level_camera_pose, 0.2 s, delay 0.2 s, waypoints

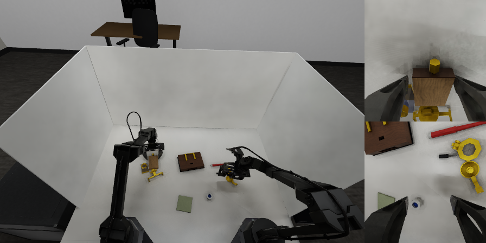R 256 811 393, -34 93 17, 94 34 -1, 68. L -164 924 561, -3 96 -27, 98 7 17, 68. Camera 943, 2 72 70, 100 -3 0
R564703348466593517594534499068 L459731390497596473598507517068

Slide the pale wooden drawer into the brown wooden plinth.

R564703348467593516594534499068 L459731390497596474598507516066
